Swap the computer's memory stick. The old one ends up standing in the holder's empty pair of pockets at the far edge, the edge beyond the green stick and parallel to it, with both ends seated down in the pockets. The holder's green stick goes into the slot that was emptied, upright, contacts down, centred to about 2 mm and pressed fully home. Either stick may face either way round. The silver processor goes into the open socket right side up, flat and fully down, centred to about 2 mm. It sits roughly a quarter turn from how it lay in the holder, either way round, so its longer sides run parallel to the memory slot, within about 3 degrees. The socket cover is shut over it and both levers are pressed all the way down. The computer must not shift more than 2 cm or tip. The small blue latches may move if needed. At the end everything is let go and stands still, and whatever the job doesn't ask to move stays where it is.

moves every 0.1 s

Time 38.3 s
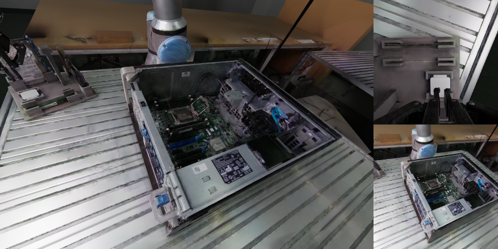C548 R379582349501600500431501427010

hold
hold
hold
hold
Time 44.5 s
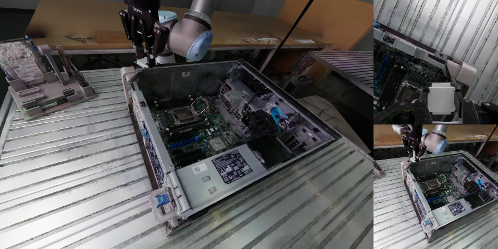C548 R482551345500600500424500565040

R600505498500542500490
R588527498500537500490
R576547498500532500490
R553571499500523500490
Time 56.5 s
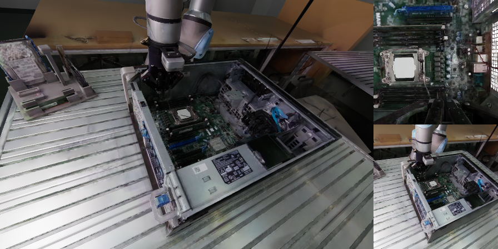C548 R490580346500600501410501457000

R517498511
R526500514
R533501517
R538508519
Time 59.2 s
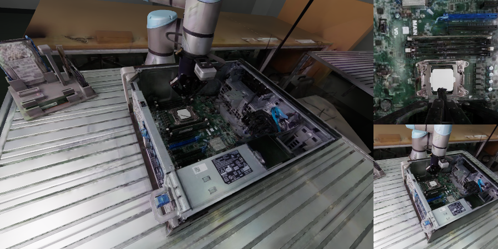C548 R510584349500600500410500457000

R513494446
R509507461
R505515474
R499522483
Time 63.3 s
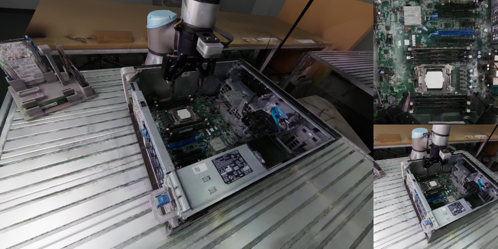C548 R508569344500600500410500457089

hold
hold
hold
hold
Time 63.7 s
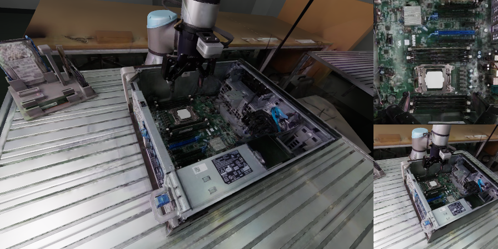C548 R508569344500600500410500457089

hold
hold
hold
hold
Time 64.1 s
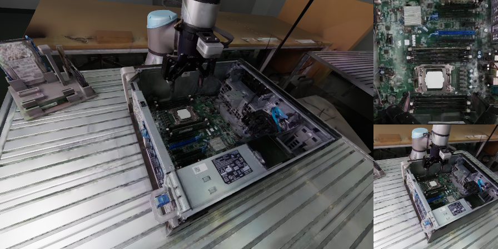C548 R508569344500600500410500457089

done
